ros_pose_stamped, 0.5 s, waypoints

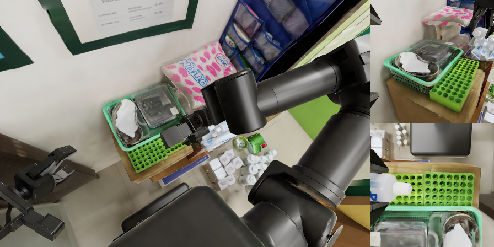R 291 -191 182, 14 14 -98, 99 2 14, 40. L 374 142 217, 39 -77 -51, -22 46 -86, 88. Camera 171 -8 750, 25 -34 -91, -51 -84 18
right_pose: {position: {x: 0.2906, y: -0.1909, z: 0.1820}, orientation: {x: -0.695, y: -0.713, z: -0.098, w: 0.000}}
right_gripper: {position: 0.0396}
left_pose: {position: {x: 0.3741, y: 0.1422, z: 0.2169}, orientation: {x: -0.197, y: 0.845, z: -0.482, w: 0.118}}
left_gripper: {position: 0.0880}

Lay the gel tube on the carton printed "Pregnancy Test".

right_pose: {position: {x: 0.2722, y: -0.2956, z: 0.1906}, orientation: {x: -0.697, y: -0.707, z: -0.113, w: -0.036}}
right_gripper: {position: 0.0000}
left_pose: {position: {x: 0.3740, y: 0.1422, z: 0.2169}, orientation: {x: -0.198, y: 0.846, z: -0.482, w: 0.118}}
left_gripper: {position: 0.0881}
